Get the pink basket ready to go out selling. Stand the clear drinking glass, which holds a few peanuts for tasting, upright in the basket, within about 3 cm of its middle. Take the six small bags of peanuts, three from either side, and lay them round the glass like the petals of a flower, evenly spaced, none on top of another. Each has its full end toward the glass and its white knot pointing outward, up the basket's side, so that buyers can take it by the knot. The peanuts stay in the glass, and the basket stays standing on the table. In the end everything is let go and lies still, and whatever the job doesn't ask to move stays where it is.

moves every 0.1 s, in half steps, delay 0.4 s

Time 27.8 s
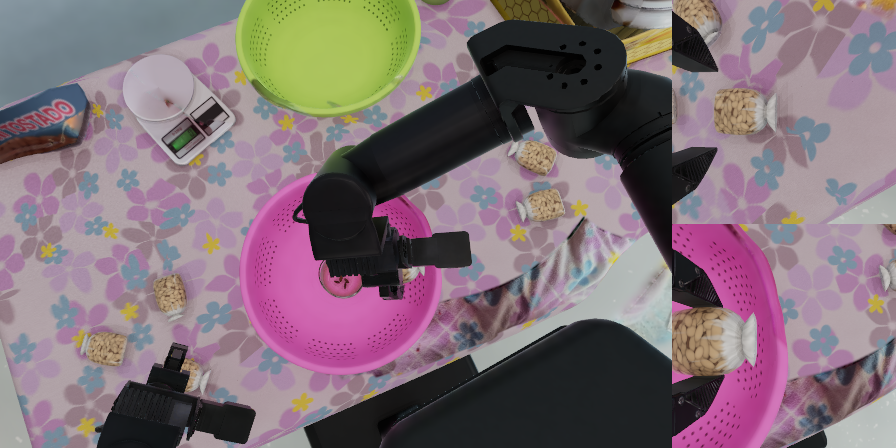C579 R528715271525597502504501400065e560611299 L430721225475596508472501404073e409601171

R501526496 L499530496
R501526496 L501530496
R501526498 L501530498
R501526498 L500530500
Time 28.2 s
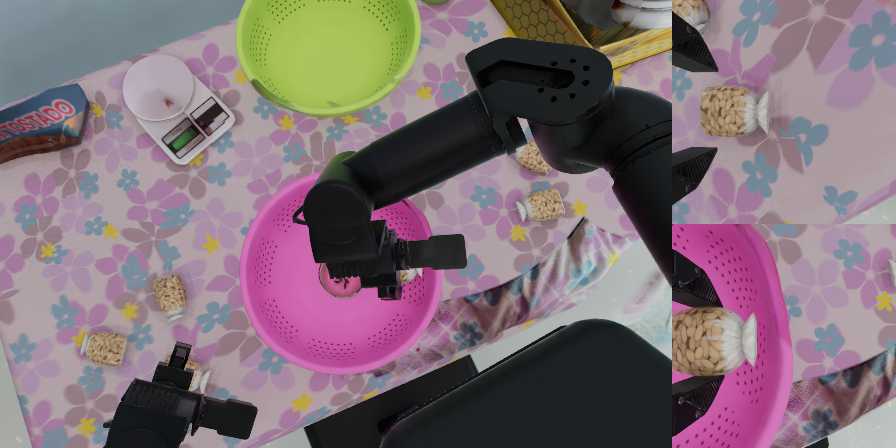C579 R528721271525597502504501400065e560616298 L430726225475596508472501404073e408603177

R501524496 L500526500
R501520496 L498524499
R501512498498500499514 L498514499500500500471
R501504498500500500509 L498506499500500500471
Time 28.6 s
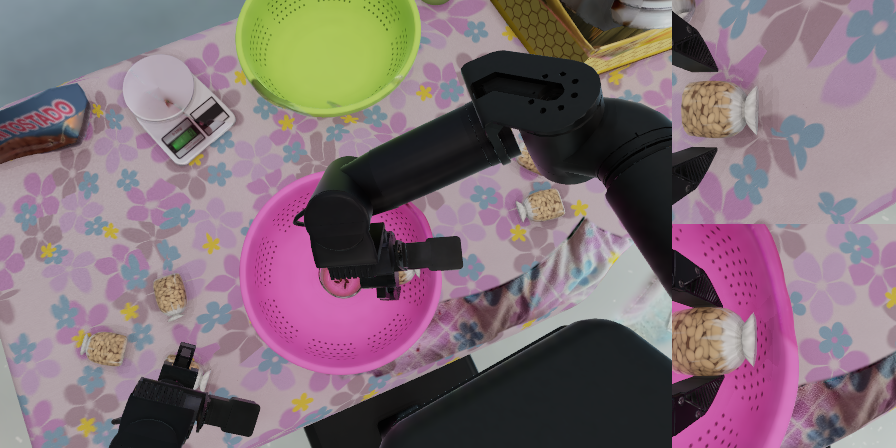C579 R528725271525597502504501400065e560619296 L430731225475597507472500404073e408606181

R500500500500500500507 L499502502500500500477
R501502498 L497502501500500500486
R503492499 L497490501500500500487
R502482501 L498480499500500500487
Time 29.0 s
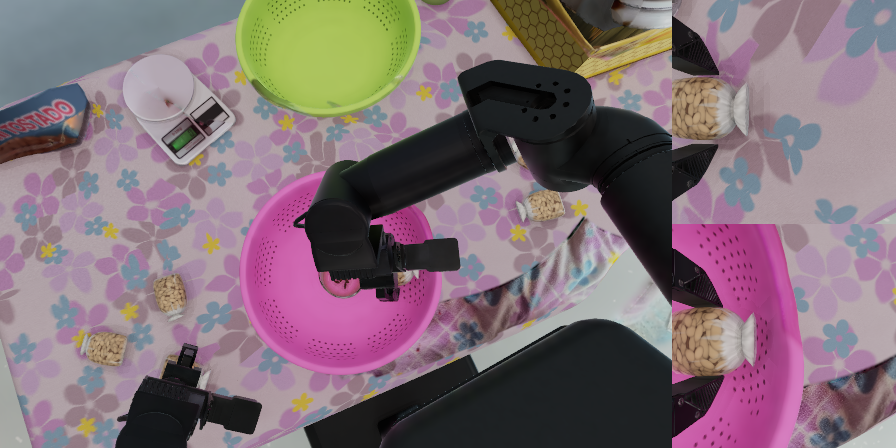C579 R528729271525597501504500400069e559621295 L430736225475597507471500404063e408608184

R501474504 L497472501
R500474506 L497470501
R501474504 L497470501
R501476504 L497470501
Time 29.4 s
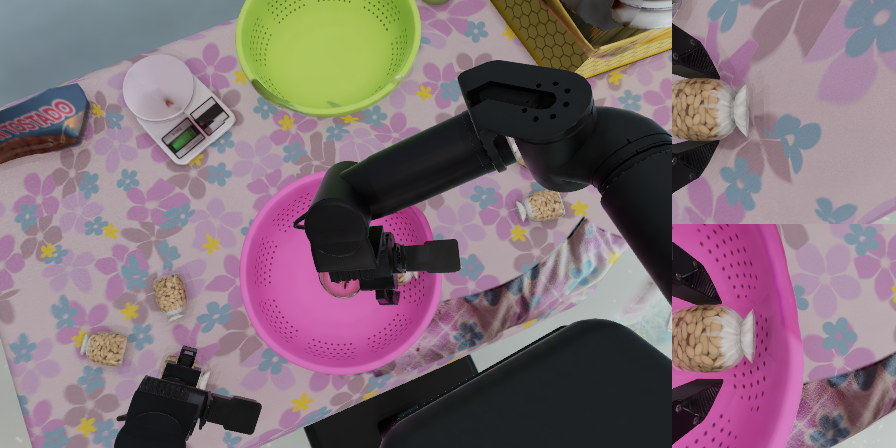C579 R528728270526597500504499400073e559621295 L430735225475597507471500404058e408607183

R500476506 L497472501502502501490
R500476506 L497472501502506501490
R500474506 L498472499500516500490
R501474504 L497470501500524500490
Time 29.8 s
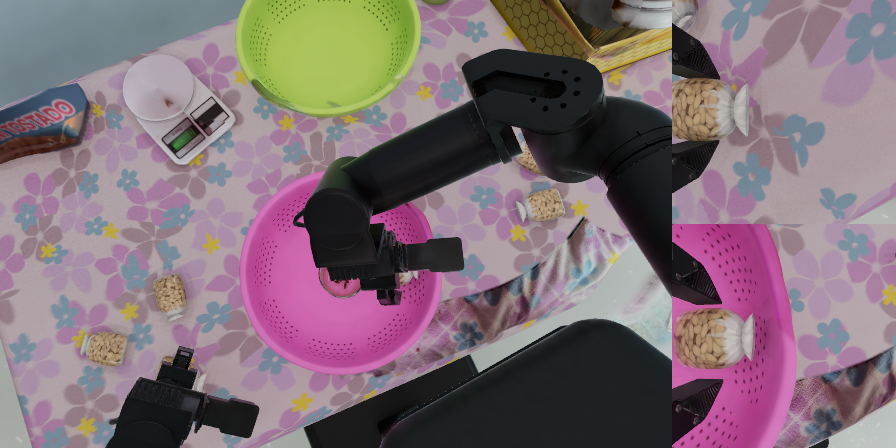C579 R528723270526597500504499400073e560618296 L430729225475597507471499404058e408604179

R502476507 L495468502502524501490
R504476508 L495468502502524501490
R504476508 L494470504502526501490
R504476506 L493468508502526501490
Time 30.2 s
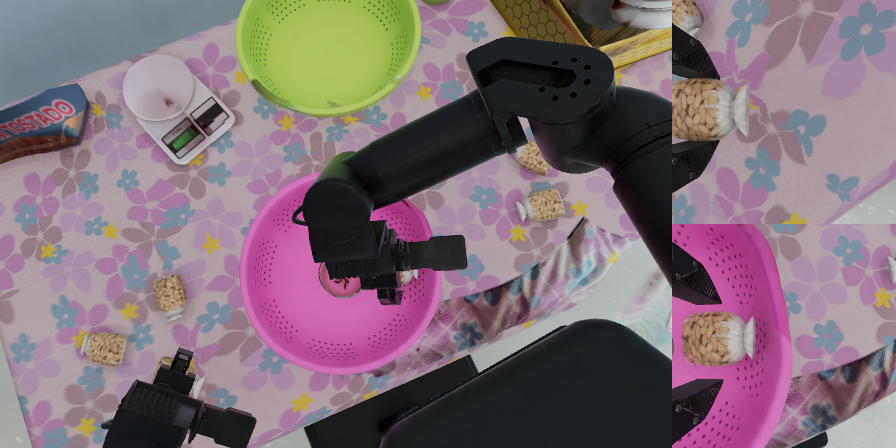C579 R527719270525597500504499400073e561615298 L431724225476597509462500408058e409601172

R505476508 L494468506502524501490
R507476509 L495468509502524501490
R509476510 L497468508502526501490
R509478510 L498468510504526501490
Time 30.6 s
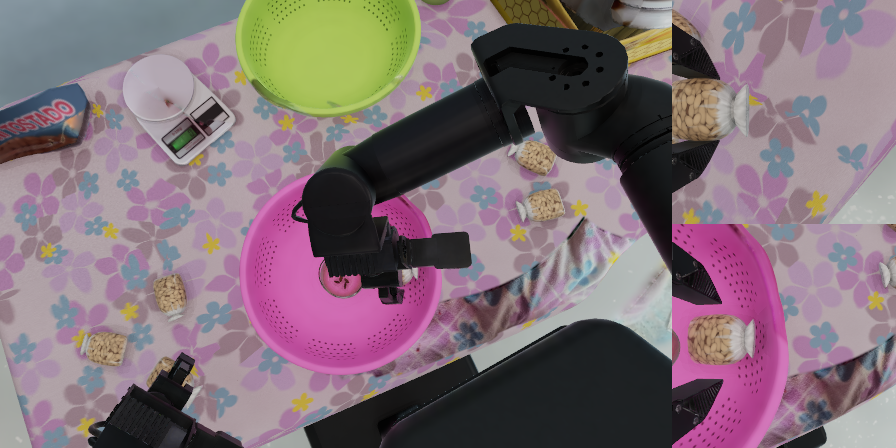C579 R527714270525597500504499400073e561612300 L431718224479597514444499417058e411597162

R509478512 L498468510504526501490
R509478510 L499468508503526499490
R511478510 L499468508503526499490
R511478510 L498468510504526501490
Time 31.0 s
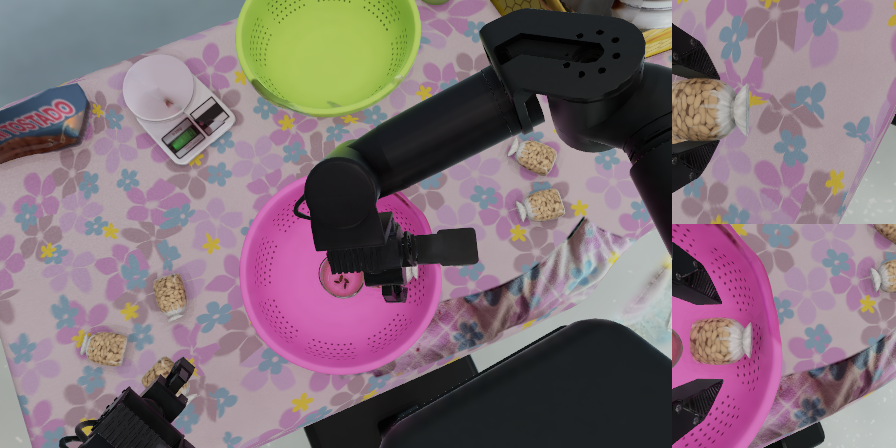C579 R528709271525597500504499400073e563608301 L431713224482597517429499430058e415595154

R510478512 L501470509502526501490
R512478513 L503470510502526501490
R512478513 L502468511502528501490
R512478513 L503468510502528501490
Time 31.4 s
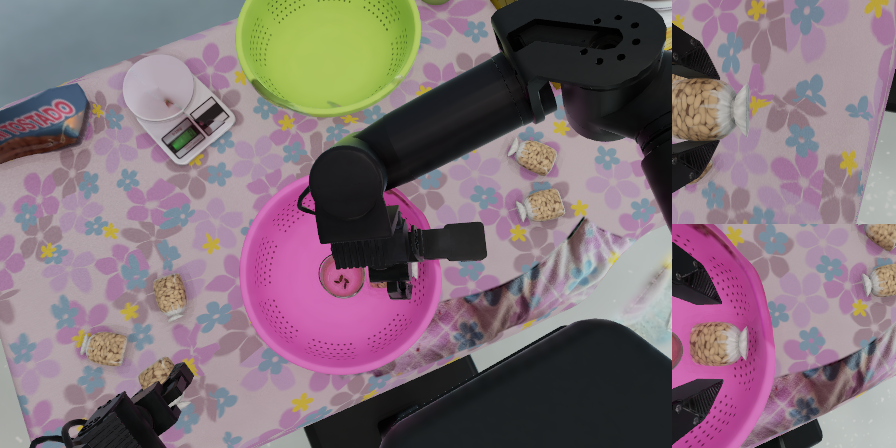C579 R530705272525597500504499400073e564605303 L432707225486597521416500446058e417593150

R512480513 L503468510504526501490
R514480514 L504470508502526501490
R509486510 L502480507503516499490
R504494506 L497490509
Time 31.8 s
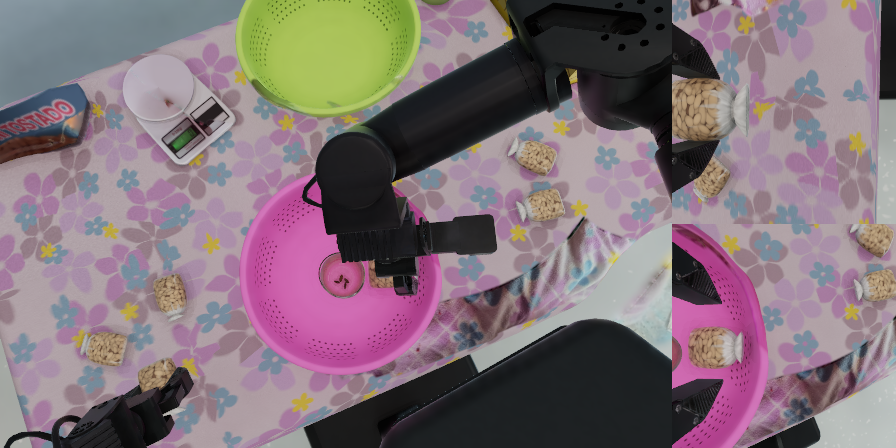C579 R532700273525597500504499400073e567602304 L433702225491597523407500464057e418591148

L499498504
hold
hold
hold
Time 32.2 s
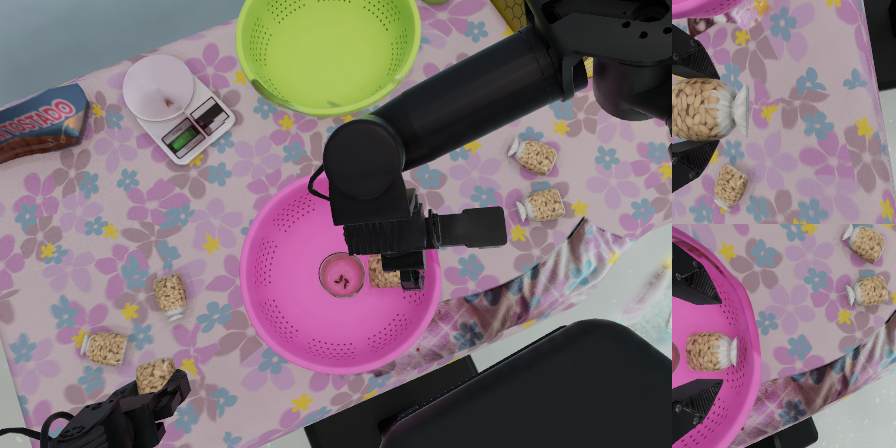C579 R533697275525597501504500400073e569599305 L434697226494597525403500478057e419590147

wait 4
R502502505e500498500
R511508517502504501500e509496503
R521518535502508501500e523494506
R534524553502512501500e535490508
R545528569504516501500e545486510
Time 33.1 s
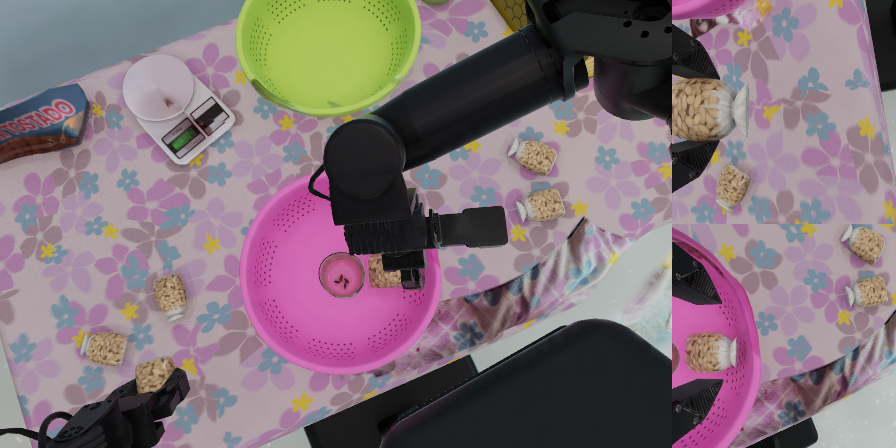C579 R534697275525597501504500400073e569599305 L433697227494596526403500478057e419590146

R557530584504518501500e558484510
R569530591504520501500e566484507
R583528596504520501500e571482504
R593524597502520501500e576480502
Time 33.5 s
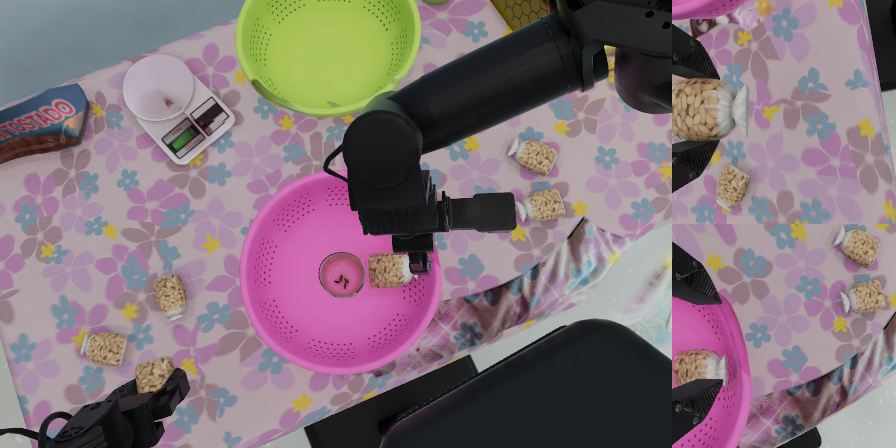C579 R538701283524597501498501400073e574597306 L433697227494596526403500478057e419590146

R602518594502520501500e578482496
R611512589500518500500e579482492
R616508578498518499500e577484487
R617502565499518497500e574486484
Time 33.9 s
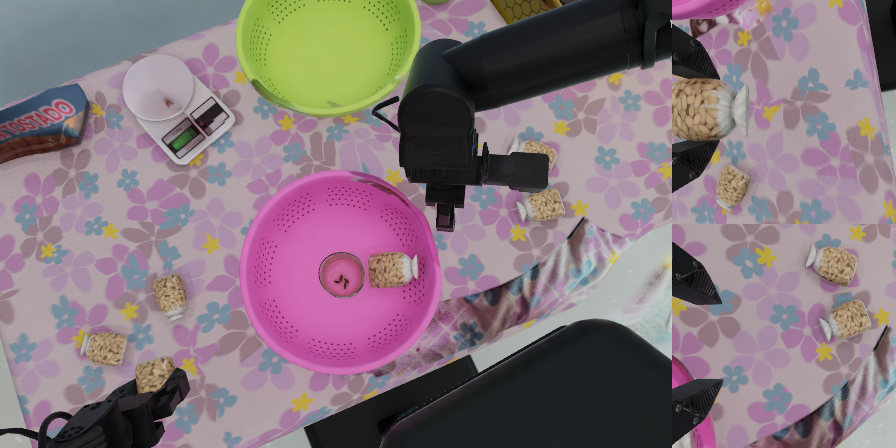C579 R553707301523597500486503401073e588594308 L434697227494596526403500478057e419590146

R613498553499516497500e568488482
R605496540496514499500e562488482
R594494529496512499500e554492481
R579494522497510497500e542494483
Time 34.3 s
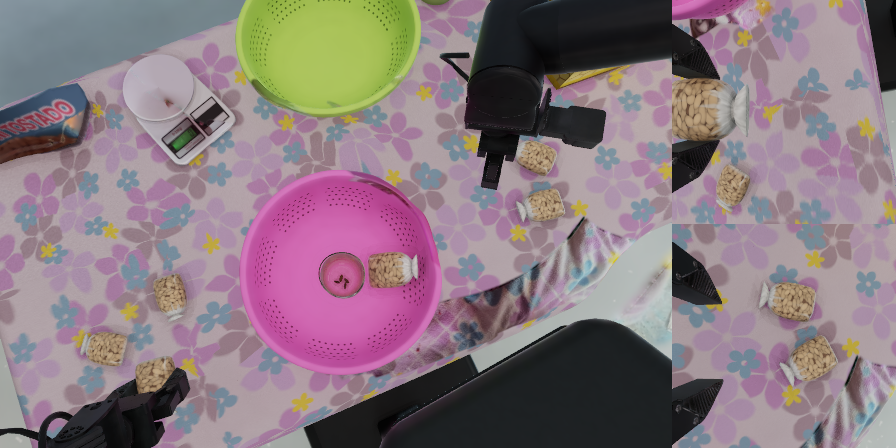C579 R575710318523597497475503403073e603591306 L434697227494596526403500478057e419590146

R557496512496508499500e530496487
R534496506e518498492
R514498503e508498496
hold
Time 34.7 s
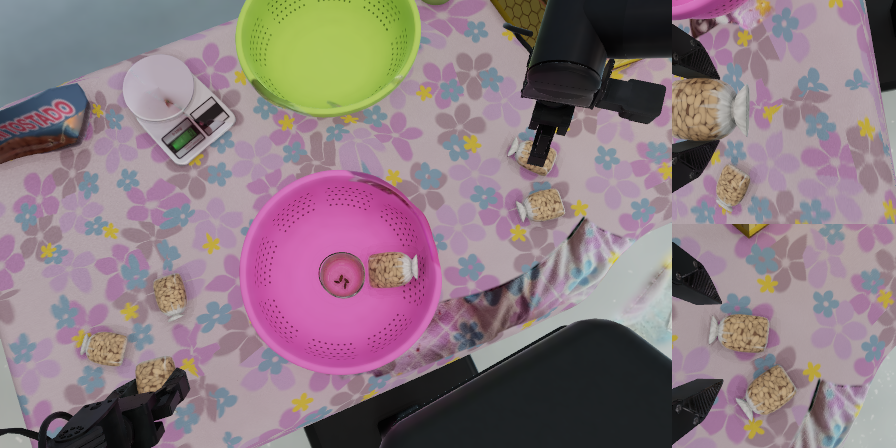C579 R593709325523597493467501406073e614589303 L434697227494596526403500478057e419590146

hold
hold
hold
L504500501e496502505
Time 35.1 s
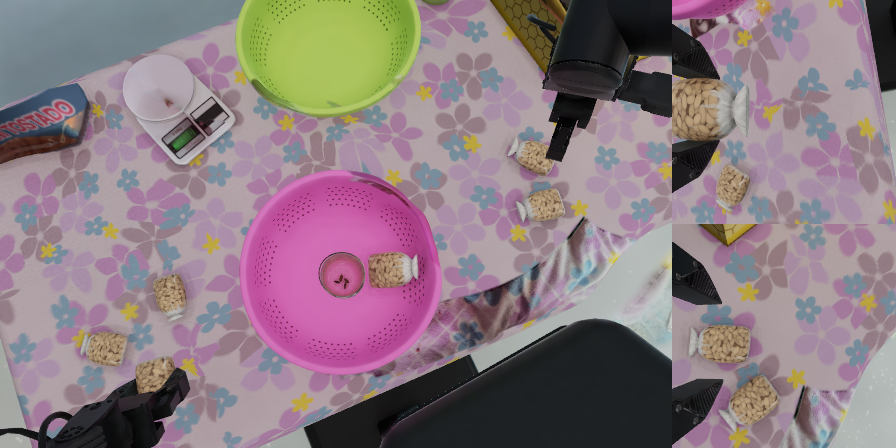C579 R601709327524597491464500407073e618588301 L434697227494596526403500478057e419590147

L510504508498502499490e489504517
L520508516495506496490e477508534
L532512524494510494490e468512552
L539512533492514493490e463514567
L548514538490518492490e461516586
L553514542489520494490e462516601
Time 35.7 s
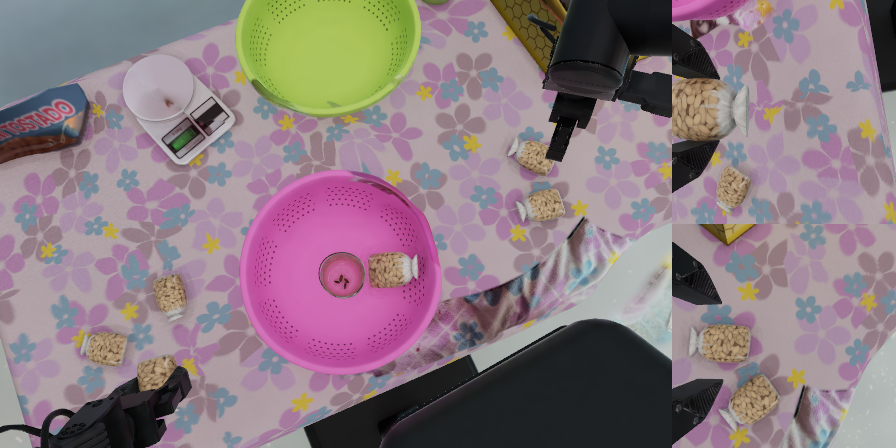C579 R601709327524597490464500407073e618588301 L435698228495597525402501478057e418591149

L561514543488522493490e466516613
L571516538486524493490e472518626
L573512539484528496490e480512637
L571506545485528501490e491508648
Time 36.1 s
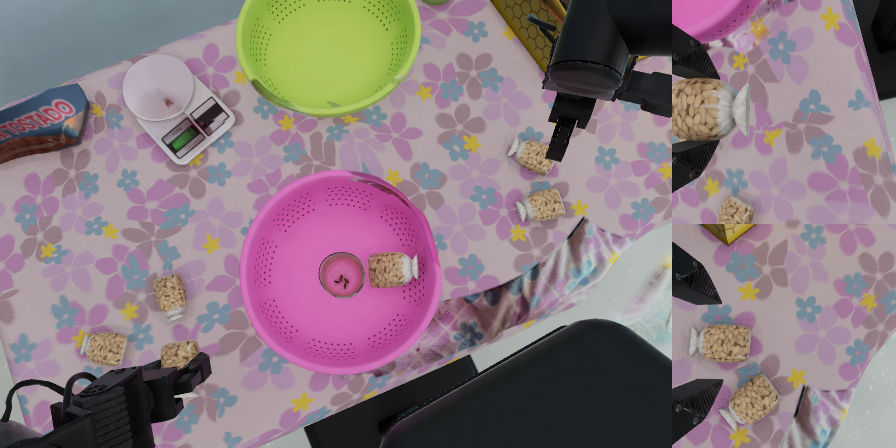C579 R601709327524597490464500407073e618588301 L443700234502598519401505486057e411593163

L574504542483530500490e507508651
L576504532482530502490e520506650
L575502529483530505490e535502644
L575498523485530507490e546498638
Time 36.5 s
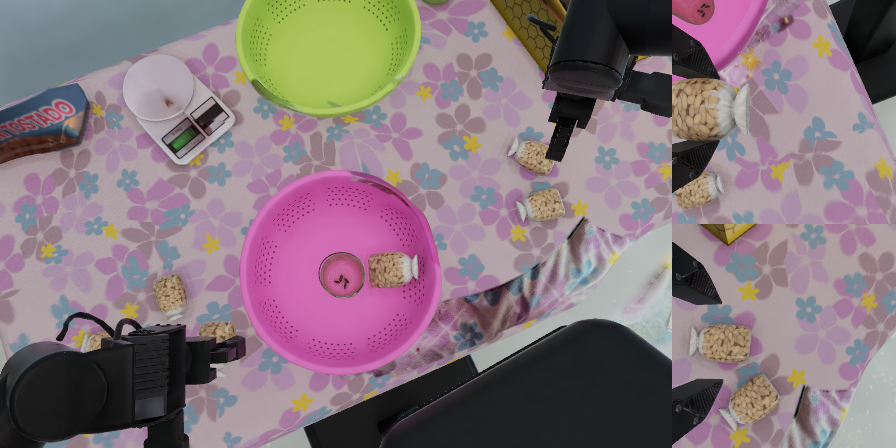C579 R601709327524597490464500407073e618588301 L456703241509599507400509501057e407596187

L570496519486530510490e557496631
L567496514488528510490e566494619
L562494512488526510490e570492606
L557494508490524511490e571492592
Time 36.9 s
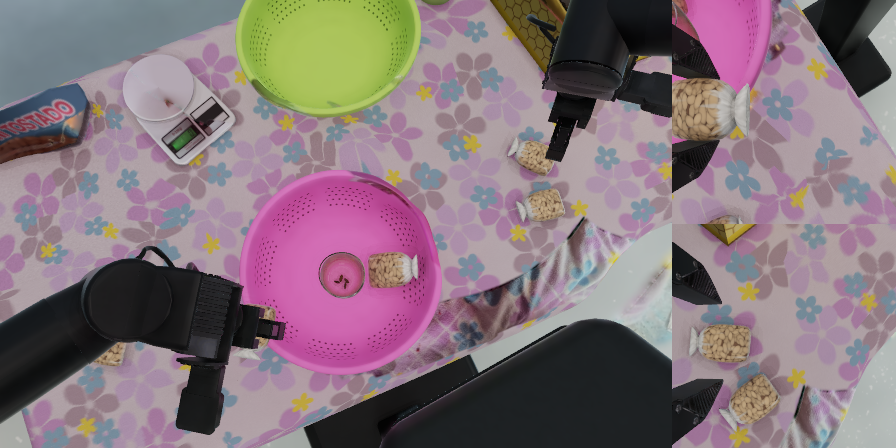C579 R601709327524597490464500407073e618588301 L471703246507599493402509518057e411597215

L549494507492522510490e570492578
L542494502492520510490e562492563
L532494501495516509490e553494549
L525496501497512508490e541494534
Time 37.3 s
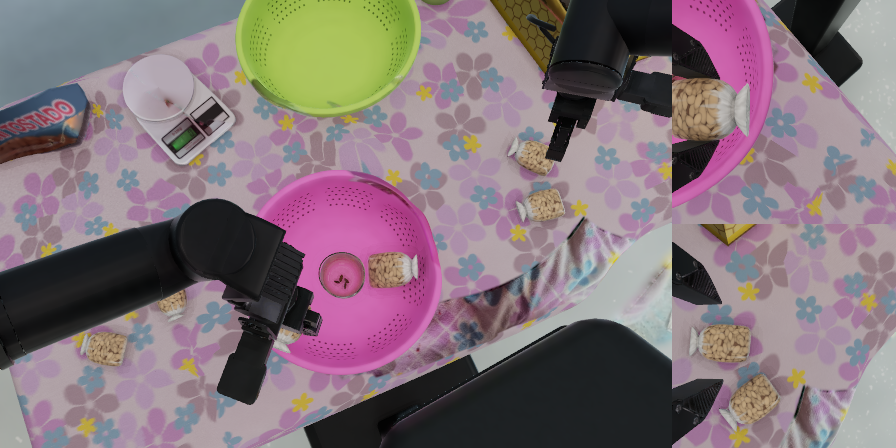C579 R601709327524597490464500407073e618588301 L484702249499598483406505534057e423596237

L513498498499506504490e525496520
L506498500e510498508
hold
hold
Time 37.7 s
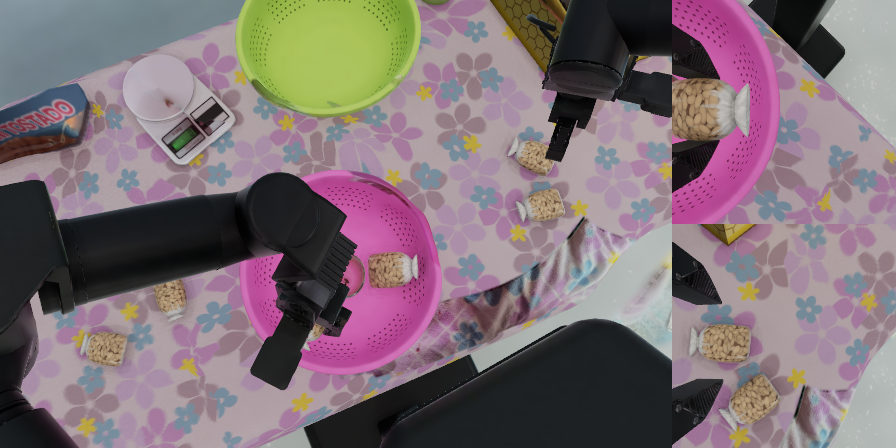C579 R601709327524597490464500407073e618588301 L491701249491597479410501545057e434595248

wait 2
R500510500 L500512500
R500520500500502500500 L500524500
R501526496501504498500 L504530495
R501528498 L503532492
R498528499500504500500 L502532494
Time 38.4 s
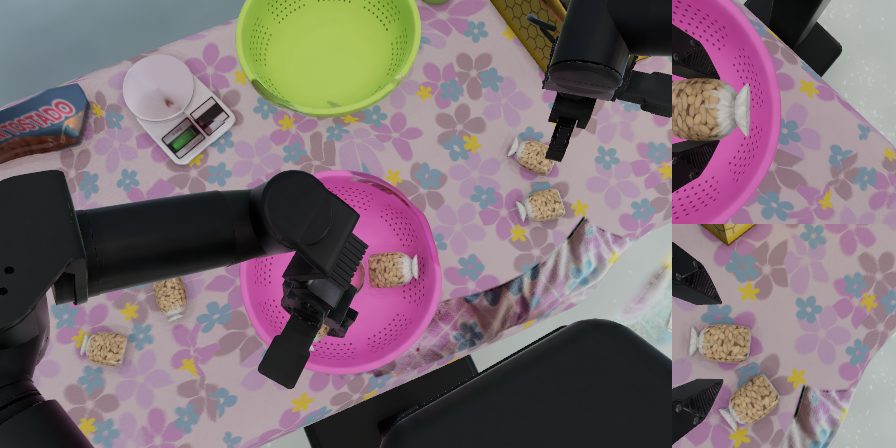C579 R600709327524597491464500407073e618588301 L492701249489597479411500546057e436595250

R500526500 L502532494
R500526500 L502532494e504536495
R499526497500504500500 L502534494e503538492
R499528497 L505532493
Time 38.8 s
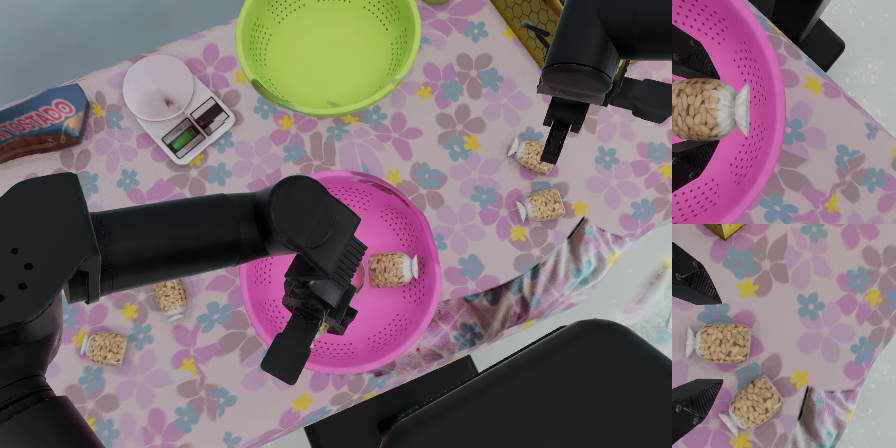C579 R601713327524597490462500407073e616591301 L492705250489597479411500546057e437597251

R498528499 L505532493
R498526499500502500500 L504530495
R500526500500504500500 L502532494
R501526498 L502532494
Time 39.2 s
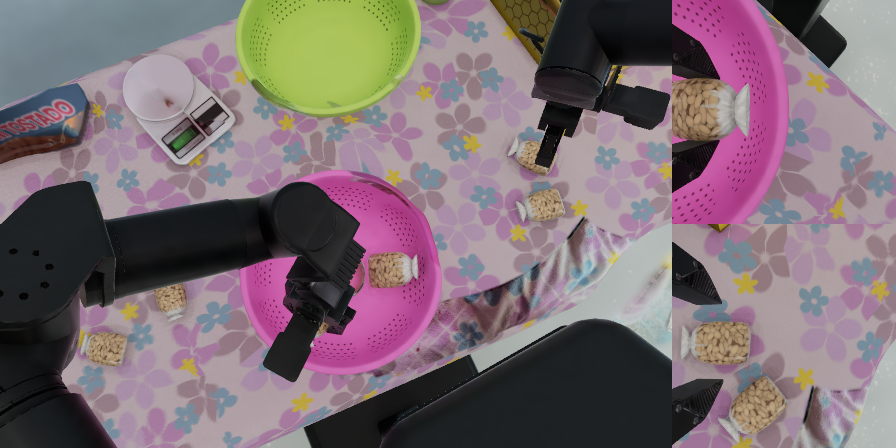C579 R600718327524597490460500408073e614594302 L492712250489597479411500546057e438603250

R499528497500502500500 L503532492e507536492
R499528497 L503532492e506538489
R501526498 L505532491
R501526498 L505532493
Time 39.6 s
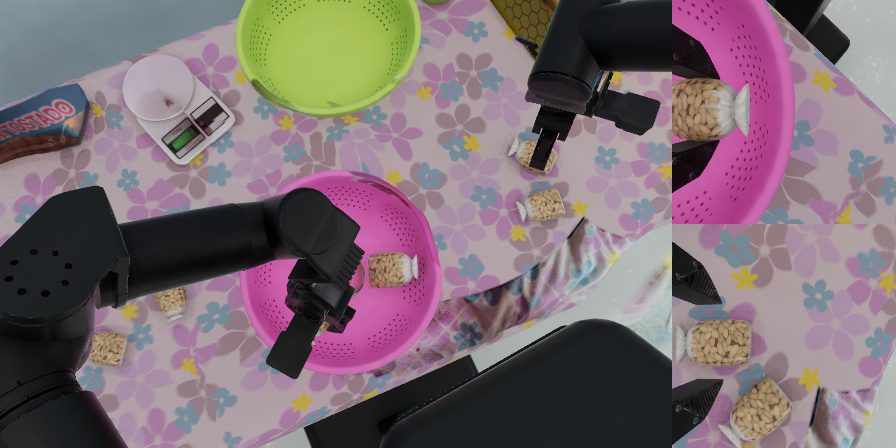C579 R600724327523597489458500409073e612597303 L492718250489597479411500546057e439607250

R500526500 L506532496
R501528498 L504532495
R501528498 L503532492
R501524496 L501526492e506530489
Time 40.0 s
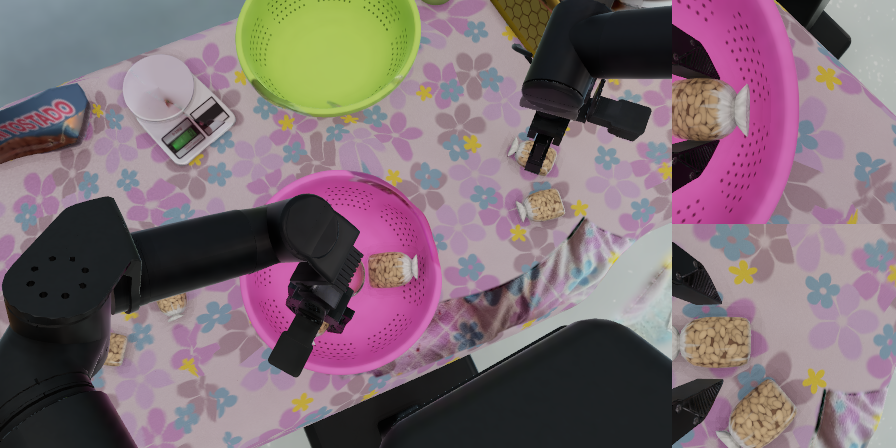C579 R600729327523597489457500410073e610601303 L492724250489597479411500546057e441613249

R501522498 L501522492e504530489
R501514498501500498471 L505514493498500499514
R501508498501500498471 L503506492498500499509
R499502497500500500476 L503504492500500500506
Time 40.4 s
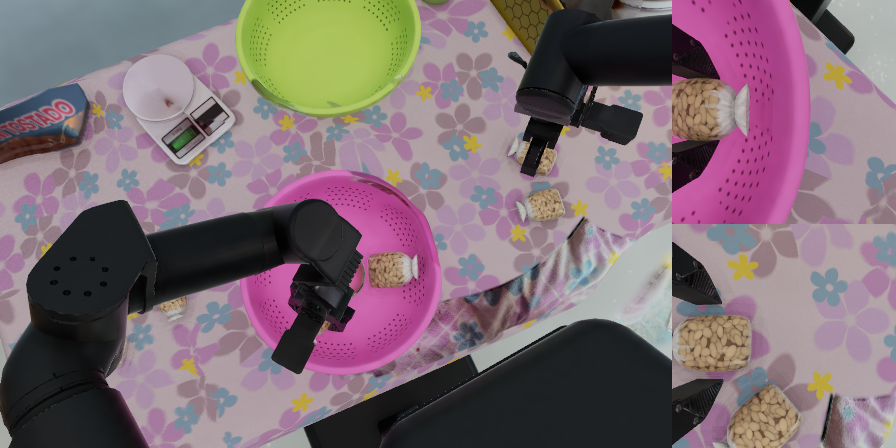C579 R600734327523597489457500410073e608604303 L492730250489597479411500546057e443616248

R500502500500500500486 L502504494
R500492500500500500487 L502492494
R500480500500500500487 L501478496e488502491
R500472500 L500472500e486498491
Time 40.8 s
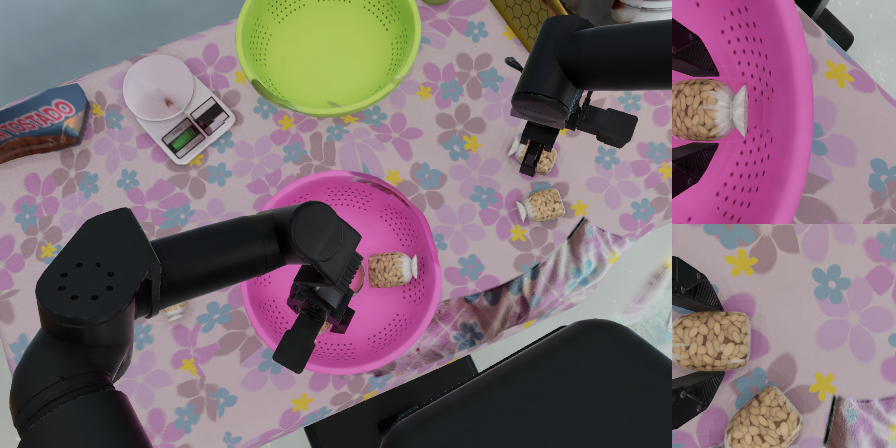C579 R600736326524597489457500410058e607606303 L492732250489597479411500546065e443619247

R499470504 L504472499
R499470504 L503472499
R499468504 L501470504
R499470502 L501470504
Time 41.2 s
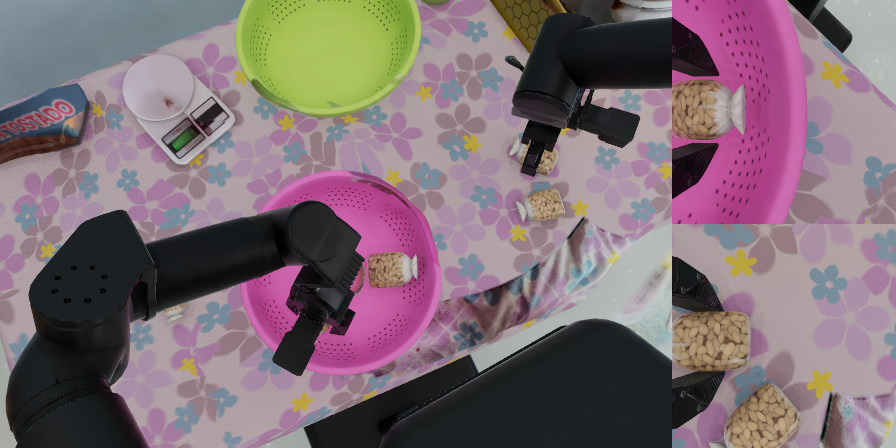C579 R600734326524596489457500410058e607605303 L492730249488597479412499547065e442619247

R499470502 L501470504
R499470502502506501490 L501470504
R499470504502508501490 L499470504
R499470504500508500490 L499470504500494500500
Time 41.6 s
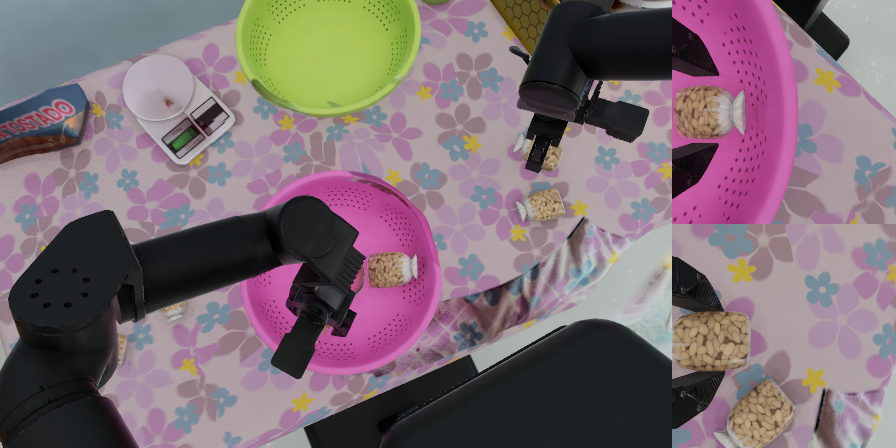C579 R600728326524596489457500410058e610601303 L493724248489597478411500546065e440617246

R499470504500508500490 L498470506500490500500
R499470504502508501490 L496470505502490501500e479492486
R501470503502508501490 L497470503503490499500e478492486
R499470502499508502490 L498472499501490498500
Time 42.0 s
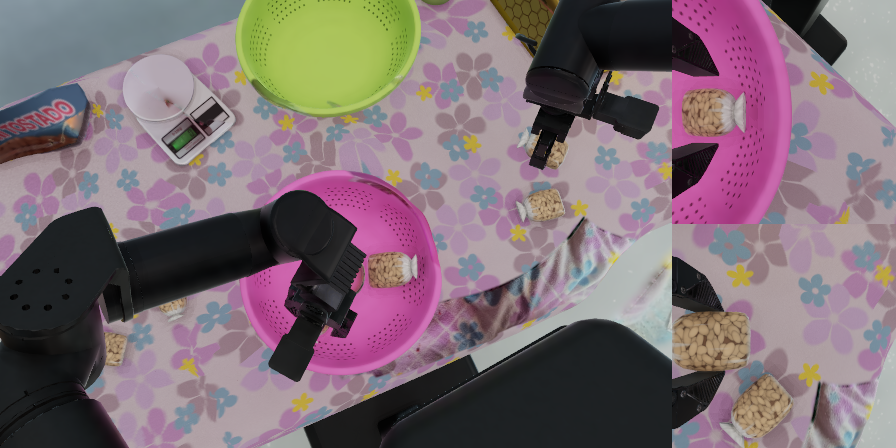C579 R600723326523596488454500411058e612597302 L493718248489597478411500546065e438614246

R499470504499508502490 L493472502500490500500
R499470504502508501490 L492470504502490501500
R499470504502508501490 L490470503502492501500
R499470502500508500490 L489472502502492501505
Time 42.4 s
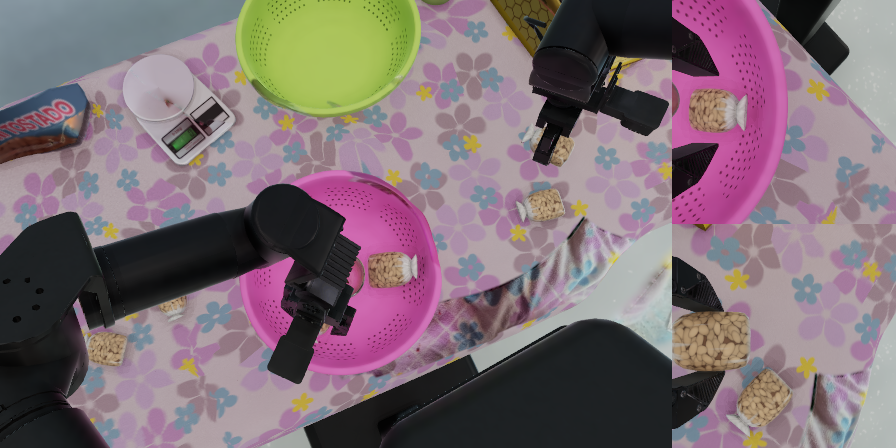C579 R600717326523596487449500414058e614595302 L492713248490597477408500540065e434611244

R499470502500508500490 L488472504502490501505
R501470504502508501490 L489472502501490498500
R501470504502508501490e504472499 L487472502501492498500
R501470504502508501490e500470500 L485474501502492501500
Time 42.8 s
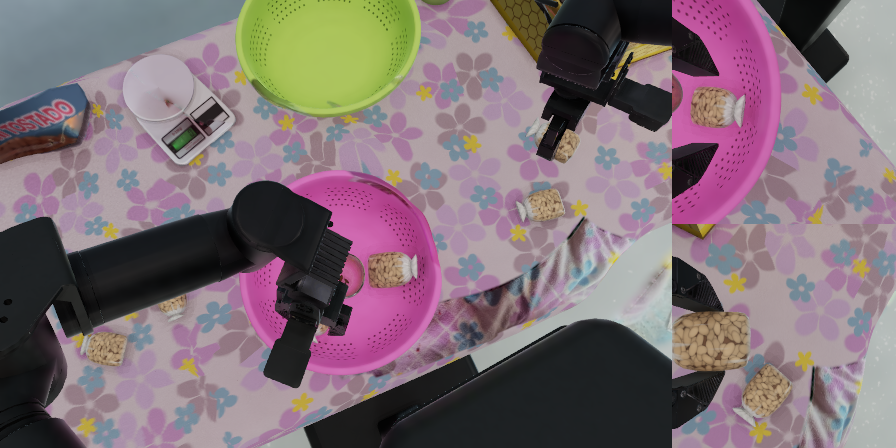C579 R600712326522596485444500417058e616592301 L491707248492597477406500534065e430608242

R504468506503506499490 L485474501502490501500
R503470503501508498490 L485474501502490501500
R504472501500508500490 L484474503502492501500
R502482505 L491484501
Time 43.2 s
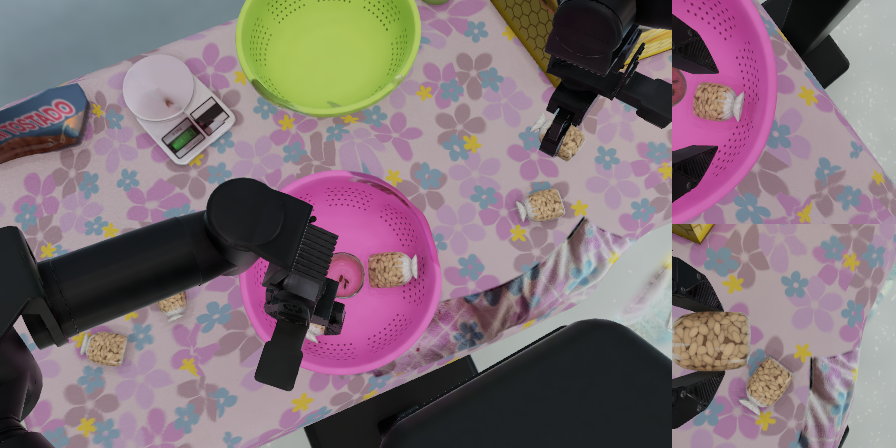C579 R600706326520597484439499421058e617589301 L488702248494597476404500528069e426605239

R501492504 L497494503
hold
hold
L486502503499492502500e494496494
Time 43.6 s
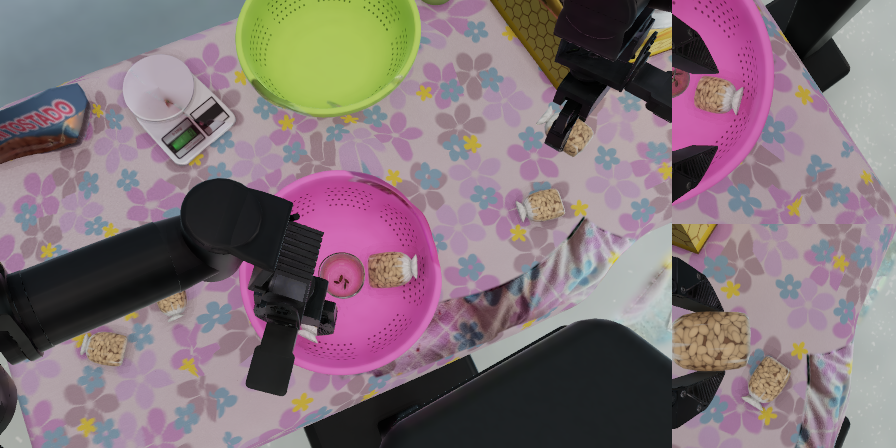C579 R600701326520597483435500424058e618586301 L486698248495597476403500523069e423602236

L449512505494472504500e477486475
L400528506489444507500e459474449
L350538510490420509500e446466421
L310542508494400511500e439462397
L281542500498388512500e443464380
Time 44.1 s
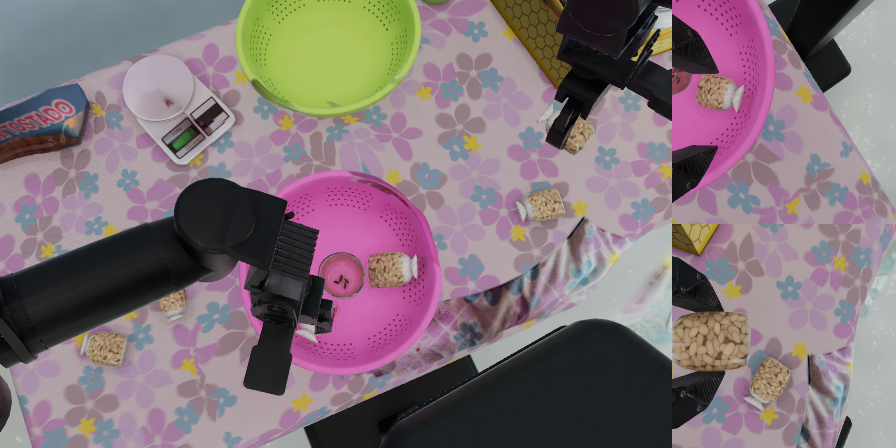C579 R600700326519597483435500424058e618585301 L484698248495597475402500518069e421601234

L264538487504382512500e454470369
L263534468511384510500e466478364
L277532445515394512500e479488369
L305528432513408511500e492498387
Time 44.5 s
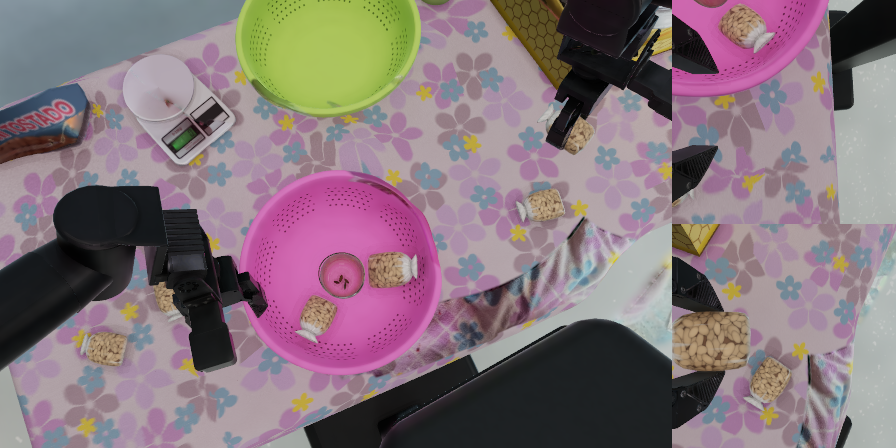C579 R600700326519597483435500424058e618585301 L455705249508595470408496461069e412595218

L354520433512430509500e500504413
L411512453508458507500e503504446
L465504479503484503500e502502477
L492500499
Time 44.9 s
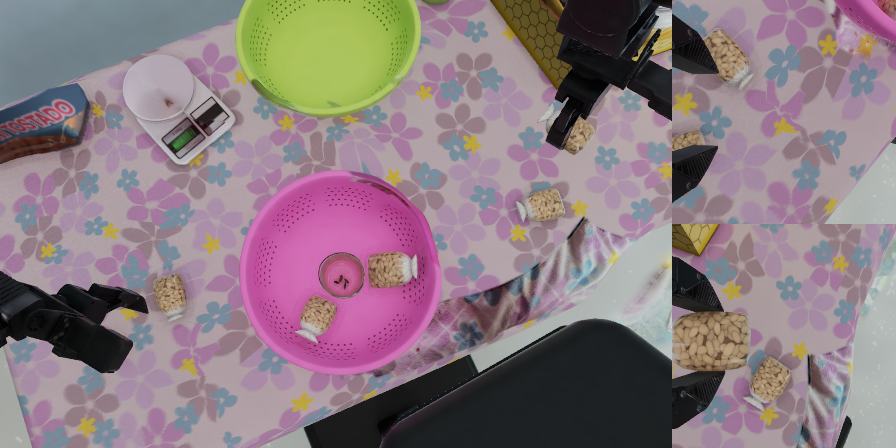C579 R600700326519597483435500424058e618585301 L411712243519598489461497408069e406592195

hold
hold
hold
hold
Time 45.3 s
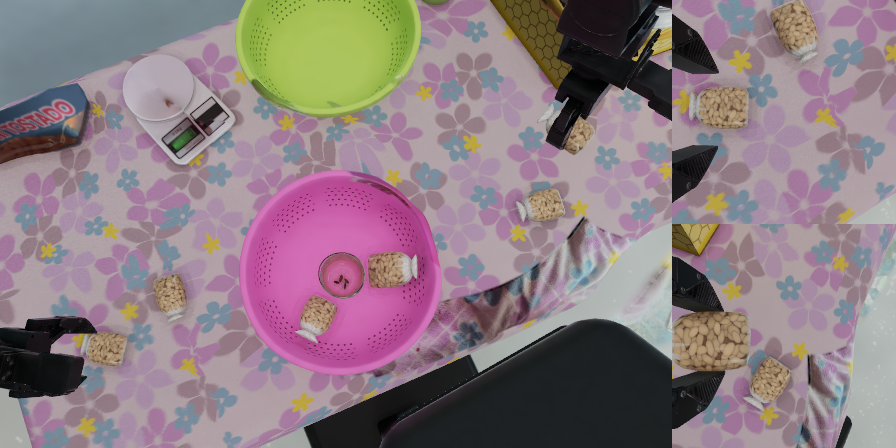C579 R600700326519597483435500424058e618585301 L396715235517599497486500401069e406592184

R491502501e495500502
R464506506504496506490e490500505
R422514515509492512490e480500510
R385518514513488517490e467500514
R351518512515488523490e458500517
R327516503516488525490e449502518
R307512494518492528490e440504519
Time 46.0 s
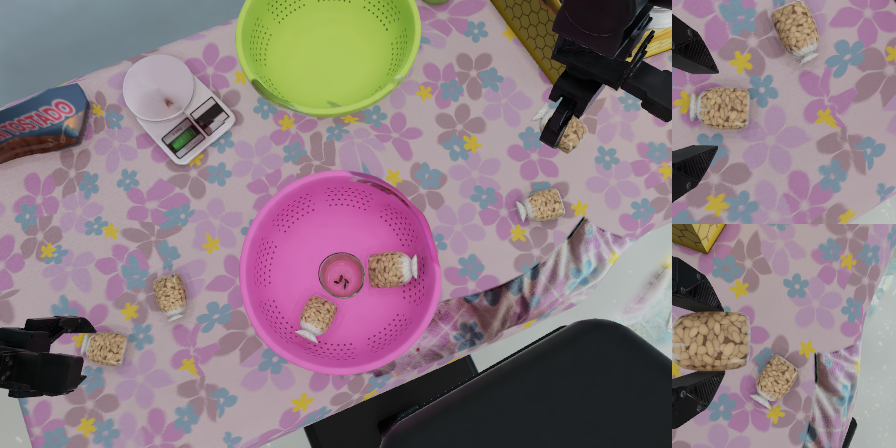C579 R595701327517598486436500423058e617585301 L396715235517599498486500401069e406592184

R294504477517496530490e434504519
R295496460516500527490e430506517
R301490445512504526490e425508513
R314486433509508522490e422510510
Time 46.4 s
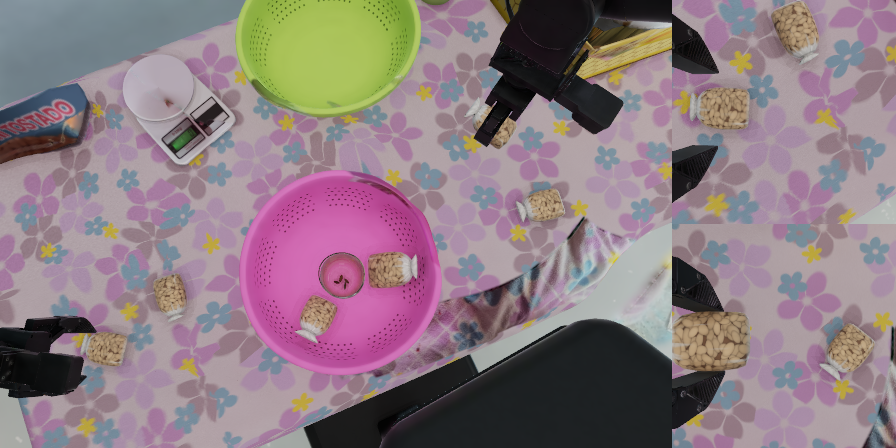C579 R564704330501600499441500419058e609585304 L396715235517599498486500401069e406592184

R338484425507514517490e423510506
R363484415504518512490e423510502
R390488409502520507490e426512499
R416492408497522501490e429512496
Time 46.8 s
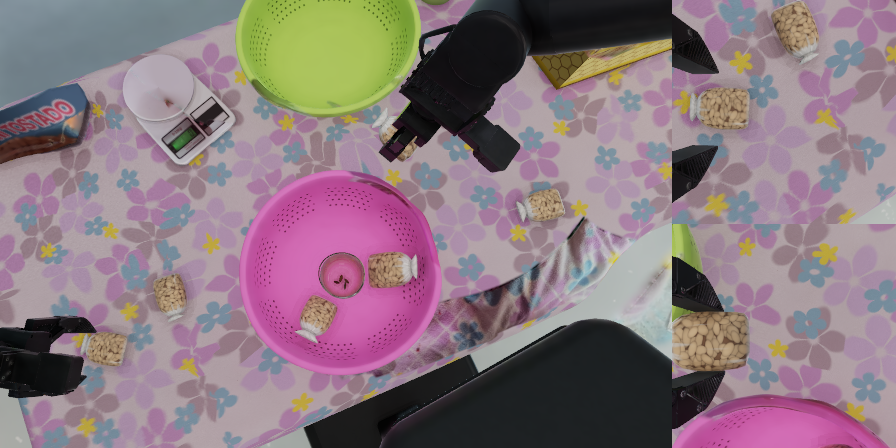C579 R524702323482598510438497421058e595586307 L396715235517599498486500401069e406592184

R441494411497522497490e434512493
R461496418498520493490e441510492
R478498424497516490490e450510491
R489500436497514490490e458508491
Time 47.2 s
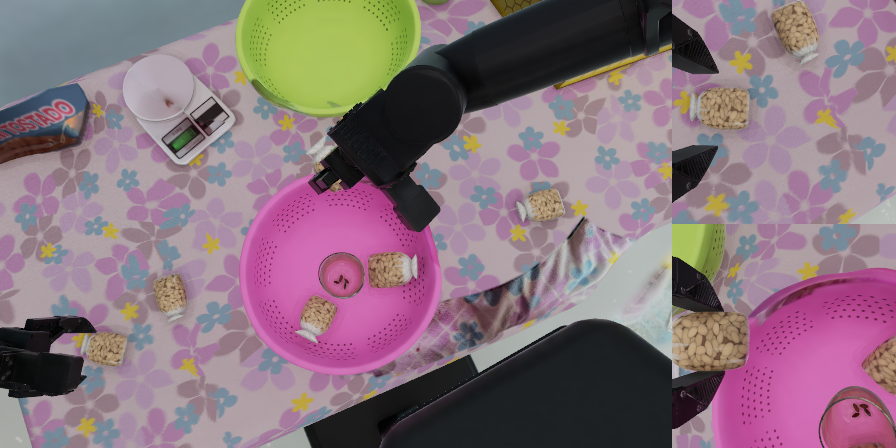C579 R498699308477596517427495432058e581588308 L396715235517599498486500401069e406592184

R494502451496510492490e469506493
R498502470498504495490e482504496
R498502487e492504497
R498502493
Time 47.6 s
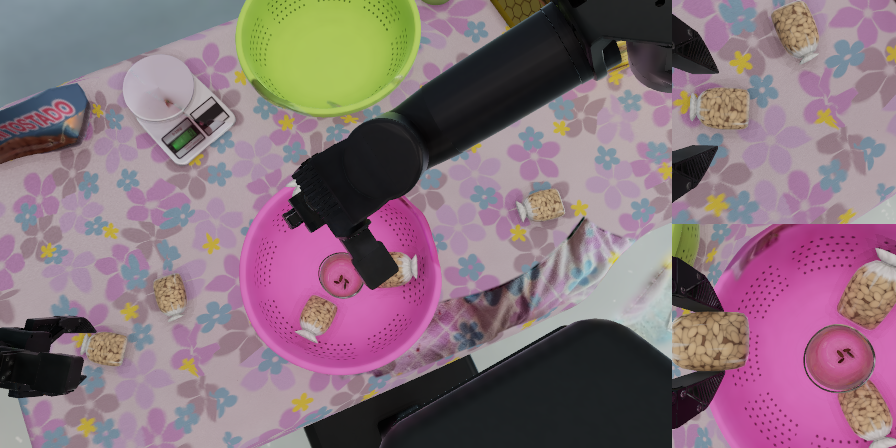C579 R492698294486597518417498444058e570589306 L396715235517599498486500401069e406592184

R498502495
R499500496
R499502497
hold
